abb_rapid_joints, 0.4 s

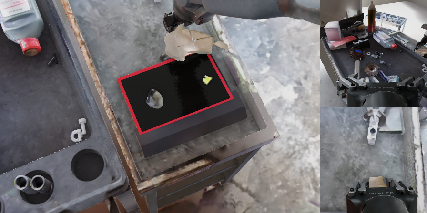R joints -159 -81 67 57 146 -28 17, 629 -124 -165, 25 5 -97, 22 -98 1, 40. L joints 143 -53 -112 -121 -53 35 52, 291 455 174, 73 -33 -59, -38 -92 5, 102. Camera 79 25 865, 31 -6 -95, -18 -98 0
T_ROB_R: MoveAbsJ [-159.2,-80.7,67.1,57.3,145.6,-28.3,17.3], vmax, fine, tool0;
T_ROB_R: g_MoveTo 39.9;
T_ROB_L: MoveAbsJ [143.3,-53.4,-112.1,-121.4,-53.2,34.6,52.4], vmax, fine, tool0;
T_ROB_L: g_MoveTo 101.8;

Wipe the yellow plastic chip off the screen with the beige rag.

T_ROB_R: MoveAbsJ [-155.5,-79.0,67.6,62.7,146.1,-26.9,18.7], vmax, fine, tool0;
T_ROB_R: g_MoveTo 0.0;
